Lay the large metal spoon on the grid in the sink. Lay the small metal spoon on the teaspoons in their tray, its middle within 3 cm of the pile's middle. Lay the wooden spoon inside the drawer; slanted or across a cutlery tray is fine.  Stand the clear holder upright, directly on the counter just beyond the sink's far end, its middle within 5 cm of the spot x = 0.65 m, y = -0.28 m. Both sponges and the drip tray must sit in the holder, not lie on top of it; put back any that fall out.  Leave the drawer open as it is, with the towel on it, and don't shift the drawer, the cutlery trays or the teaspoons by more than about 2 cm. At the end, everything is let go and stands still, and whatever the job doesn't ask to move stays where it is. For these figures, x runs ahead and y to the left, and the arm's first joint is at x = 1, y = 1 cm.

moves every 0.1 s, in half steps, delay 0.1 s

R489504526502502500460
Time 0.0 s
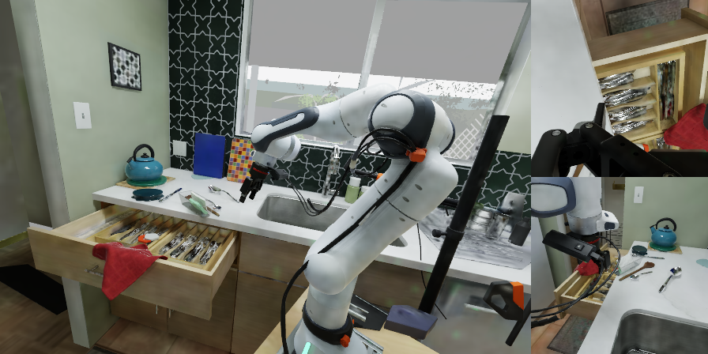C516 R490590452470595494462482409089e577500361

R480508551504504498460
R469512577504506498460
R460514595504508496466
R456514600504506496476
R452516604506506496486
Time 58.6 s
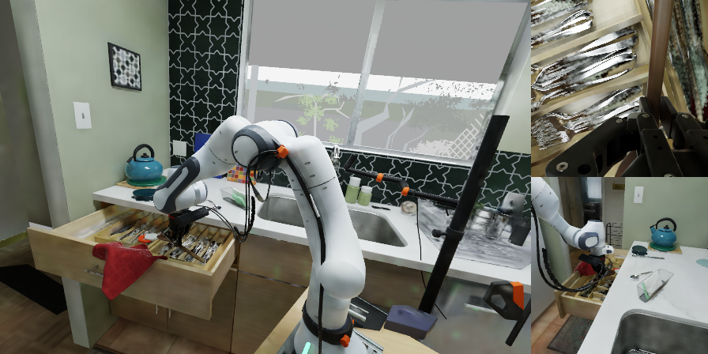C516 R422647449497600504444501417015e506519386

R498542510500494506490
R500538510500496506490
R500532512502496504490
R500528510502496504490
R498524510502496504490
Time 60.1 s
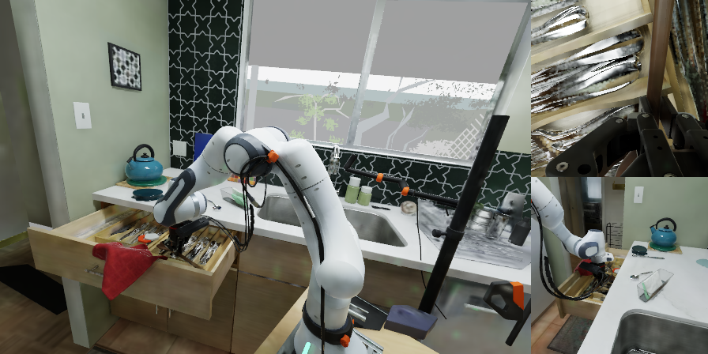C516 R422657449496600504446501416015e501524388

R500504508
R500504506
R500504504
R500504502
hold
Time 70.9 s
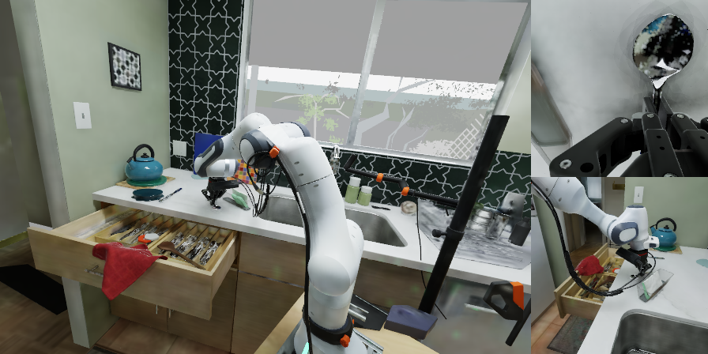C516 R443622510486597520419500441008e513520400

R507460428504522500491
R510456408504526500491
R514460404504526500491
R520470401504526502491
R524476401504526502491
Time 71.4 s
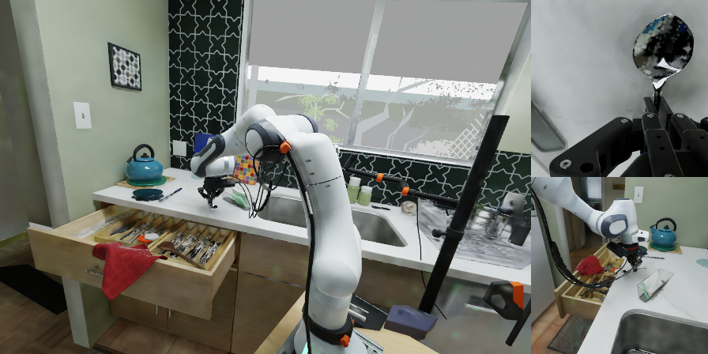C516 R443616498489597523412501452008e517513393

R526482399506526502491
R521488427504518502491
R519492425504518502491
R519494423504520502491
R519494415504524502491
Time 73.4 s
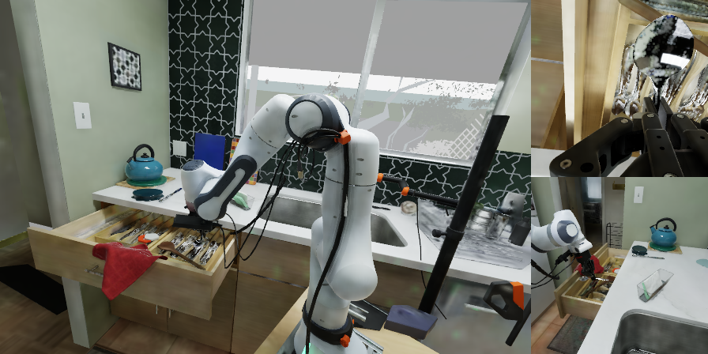C516 R451631445503594534400500508008e533502377

R494574548508520498491
R495568566508516500492
R497566578506516500491
R497556572506514500491
R497544574504510498491
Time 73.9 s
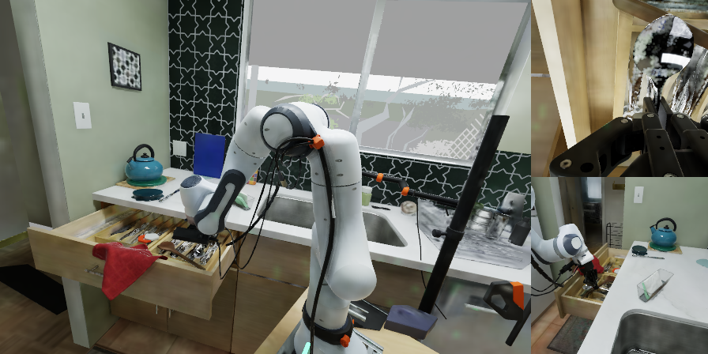C516 R452644449506593535402500517008e522506378

R495534570504506498492
R495526568
R496522564
R496518556
R494516550
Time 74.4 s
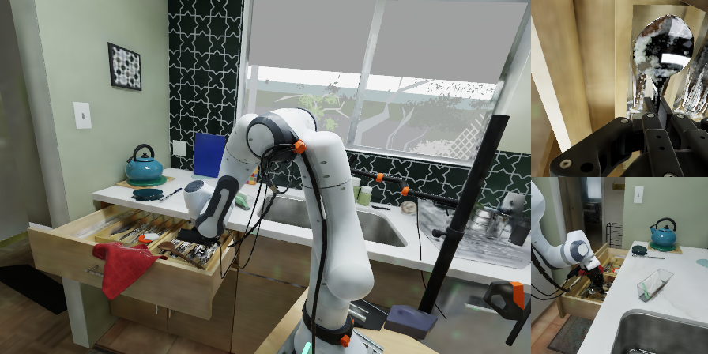C516 R454649457508593536402500521008e515510381

R492514544
R492514542
R492514540
R492516540
R493514536
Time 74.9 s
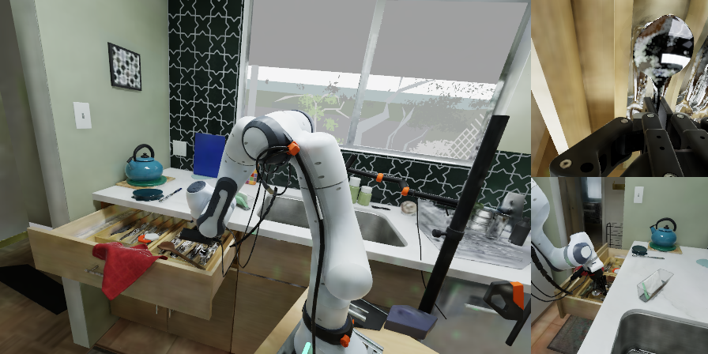C516 R455651461508593536402500521008e513512382

R491510530
R491508526
R489506524
R491506522
R491506522
R491506522
R491506522
R491506524
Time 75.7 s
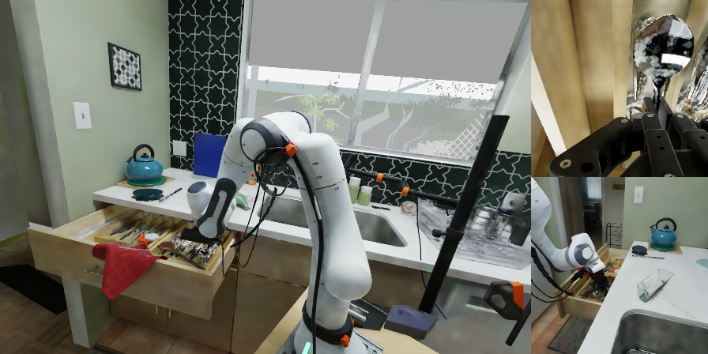C516 R455652463508593536402500521008e512513383

R493506522
R495506516
R498504510
R498502508
R498500506
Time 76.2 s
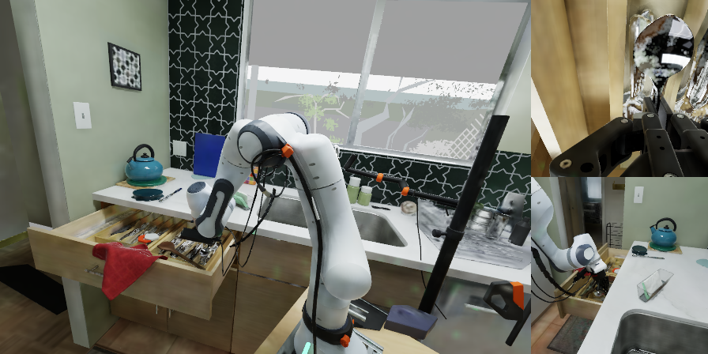C516 R454653465508593536402501521008e511514383

R498500506
R498500506
R498500506
R498500506
R498500506
R500500506
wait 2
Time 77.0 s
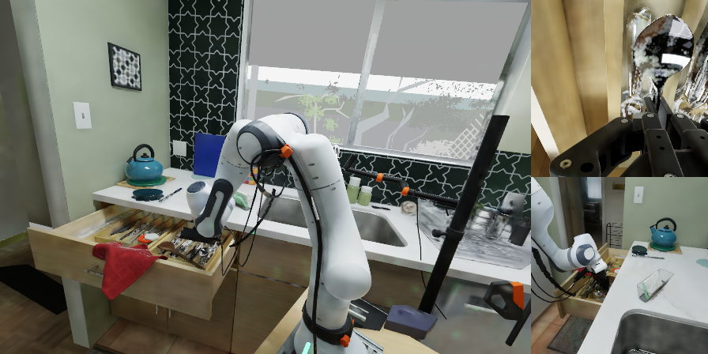C516 R453653465508593536402501521008e510514383

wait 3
R500504502
R502510504
R502512506
R502516508
R500518508
R500518508
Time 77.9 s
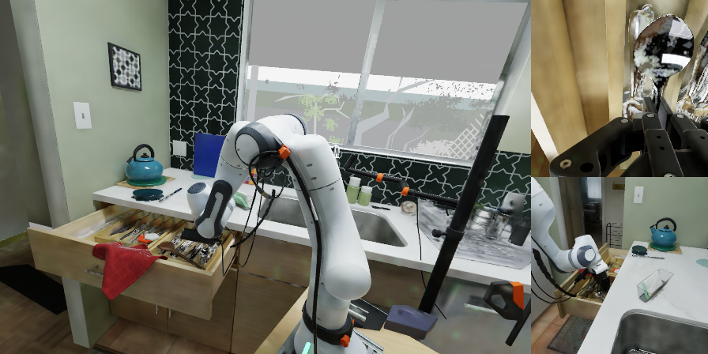C516 R454654466509593536402501521008e509515384

R498518506
R498520506
R496518506
R496520504
R496520504
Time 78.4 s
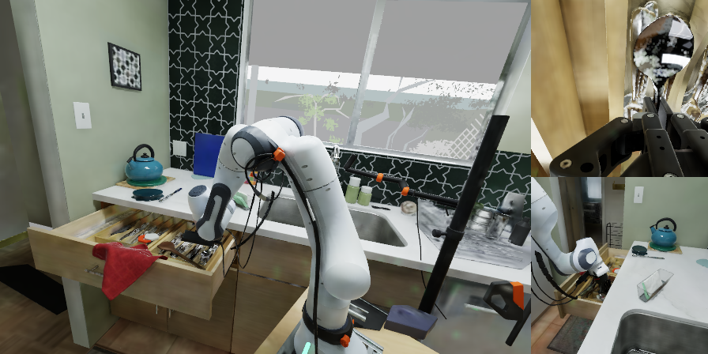C516 R455657468509593537402501521008e507517385

R496518502
R496518502
R496520502
R498520500
R500526500
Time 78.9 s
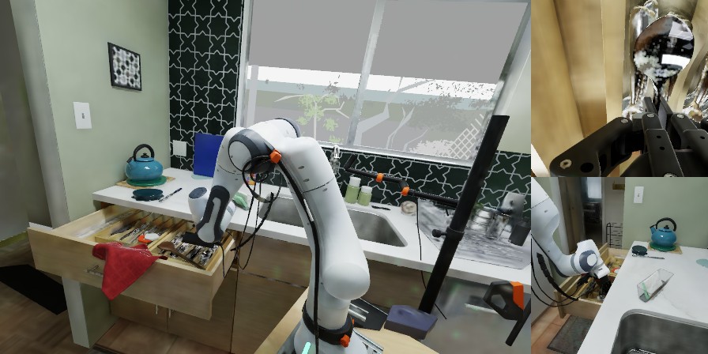C516 R454659469508593537402501521008e505519385

R500532498
R500500500
R500500500
hold
hold
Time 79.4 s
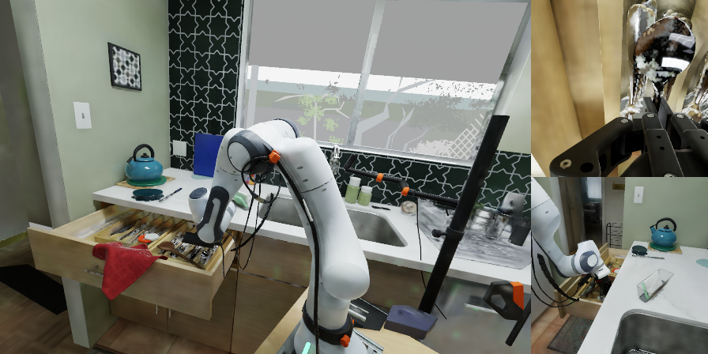C516 R454660469508593537402500520008e505519386

hold
hold
R500500496500500500521
R500500496500500500521
R500500498500500500521
R502500498500500500511
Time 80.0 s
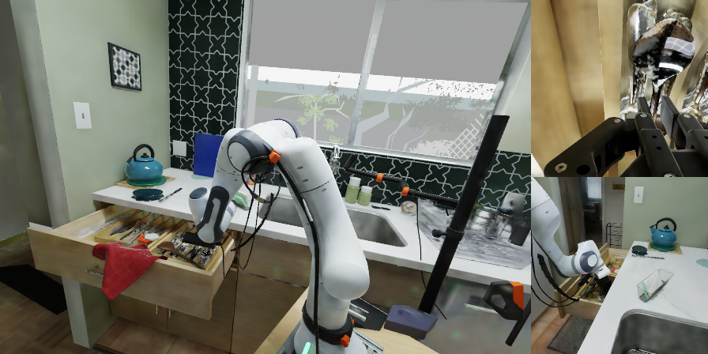C516 R454660469508593537402500520023e505519386

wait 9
R502500498
R498476488
R497452478
R493414464
R494382450
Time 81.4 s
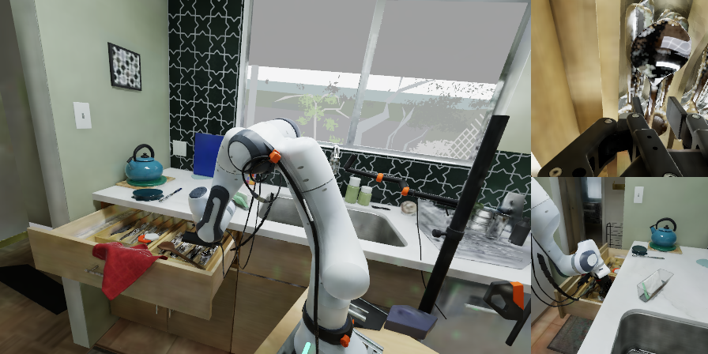C516 R453658469507593537402500520029e507518385

R498358438
R503346430
R507344426
R509346426
R509350428
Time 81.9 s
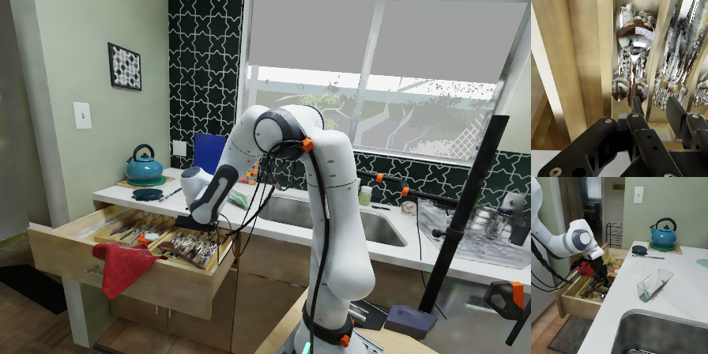C516 R449634461508592538402501519029e521507379

R509354428
R510398446
R509440462
R511476478
R510498488
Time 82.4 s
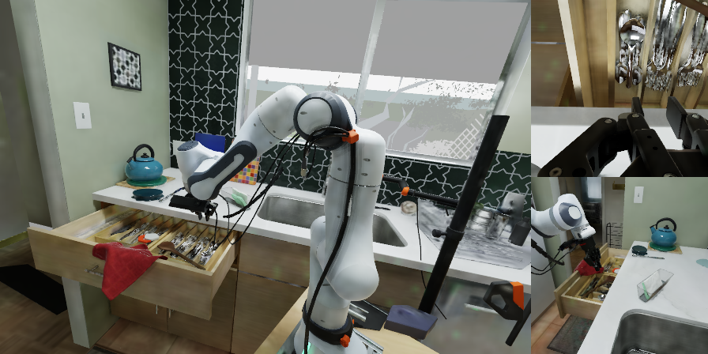C516 R449613452507593537402499519029e539500377

R508506490
R504504492
R502502492
R502500494
R502500494
R502500494
R502500494
R502500494
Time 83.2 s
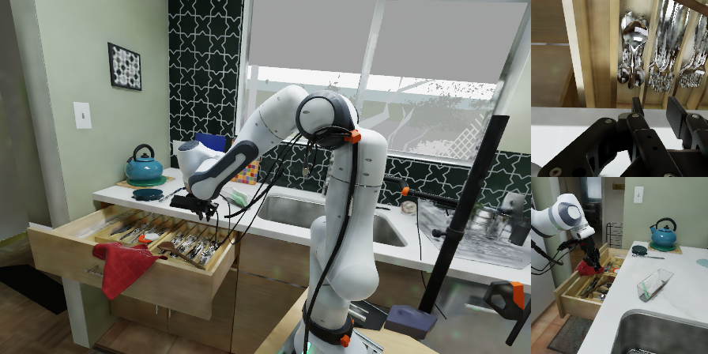C516 R450613452507593536402500519029e540500377

R502500492
R502500494
hold
hold
hold
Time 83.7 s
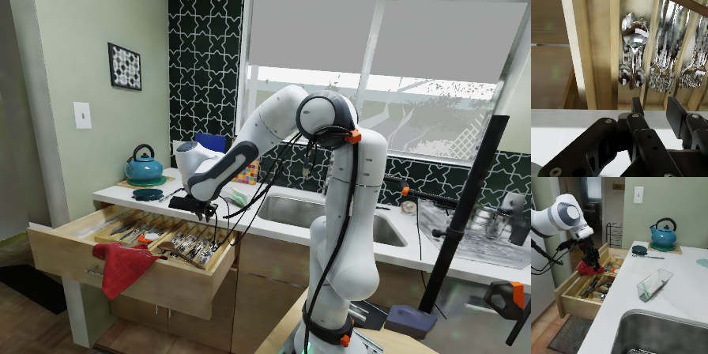C516 R450613451508593537402500520029e540500377

hold
hold
hold
hold
hold
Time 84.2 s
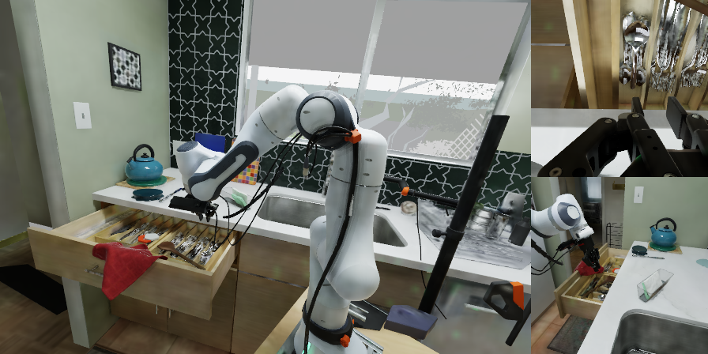C516 R450613451508593537402500521029e540500377

hold
hold
hold
hold
hold
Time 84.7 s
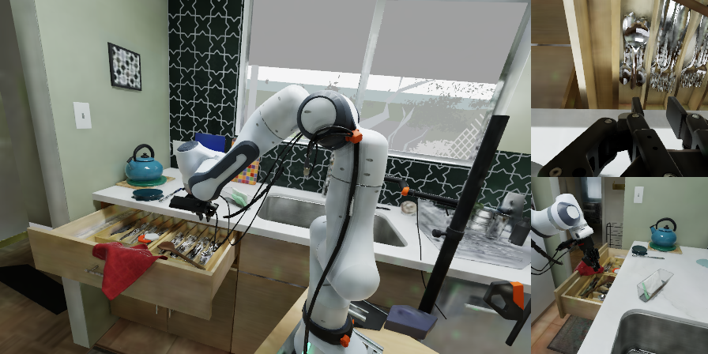C516 R450613451508593537402500520029e540500377

hold
hold
hold
hold
hold
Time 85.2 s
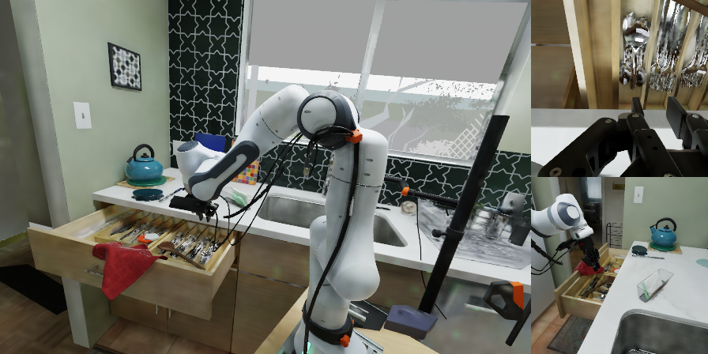C516 R450613451508593537402500520029e540500377

done
